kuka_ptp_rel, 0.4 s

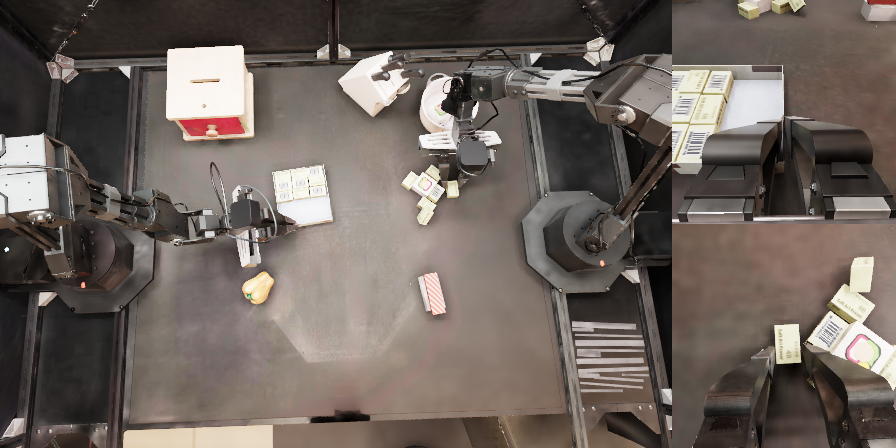R joints -47 18 29 24 74 -152, 129 -238 20, -62 -2 -78, -2 100 -1, 22. L joints 10 14 66 4 -53 1, 53 95 28, 10 -90 -42, -99 -11 1, 1. Camera -146 15 917, 22 -1 -98, -4 -100 0

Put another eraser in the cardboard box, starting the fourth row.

R: PTP_REL {A1 -0.01, A2 -0.09, A3 0.03, A4 0.03, A5 -0.07, A6 -0.06}
R: GRIP(9.5)
L: GRIP(0.0)
